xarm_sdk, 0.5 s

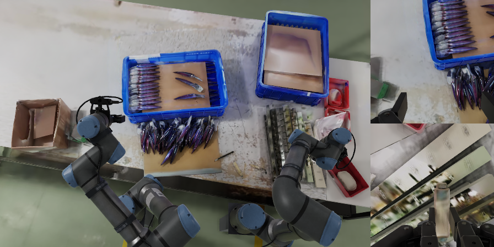R 343 -664 141, 0 0 -100, -87 48 0, 20. L 375 366 450, 52 3 -86, 2 -100 -2, 88. Camera -122 2 1629, 38 2 -93, 6 -100 0
right.set_servo_cartesian([343.4, -663.5, 141.3, -179.8, 0.1, -119.0])
right.set_gripper_position(189)
left.set_servo_cartesian([375.2, 366.5, 450.2, -178.5, -31.2, 0.2])
left.set_gripper_position(850)

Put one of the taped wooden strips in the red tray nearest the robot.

right.set_servo_cartesian([276.0, -848.9, 143.7, -180.1, 0.1, -150.8])
right.set_gripper_position(0)
